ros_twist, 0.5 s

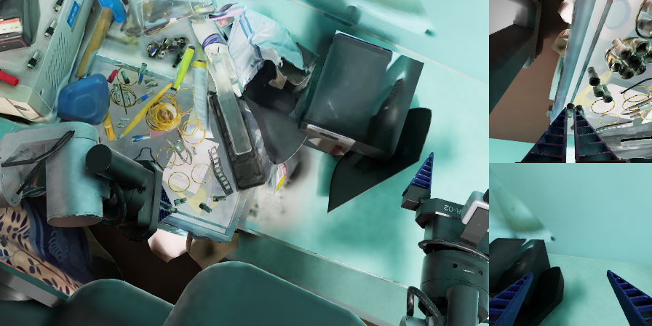R 436 -218 193, 95 15 -26, 15 -99 -1, 103. L 205 184 80, 8 -23 -97, 94 35 0, 10. Camera 129 7 1084, 19 9 -98, 41 -91 0

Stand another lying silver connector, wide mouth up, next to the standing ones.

right_twist: {linear: {x: 0.000, y: 0.000, z: 0.000}, angular: {x: 0.00, y: 0.00, z: 0.00}}
right_gripper: {position: 0.103}
left_twist: {linear: {x: 0.015, y: 0.013, z: 0.019}, angular: {x: -0.12, y: -0.38, z: -0.59}}
left_gripper: {position: 0.000}
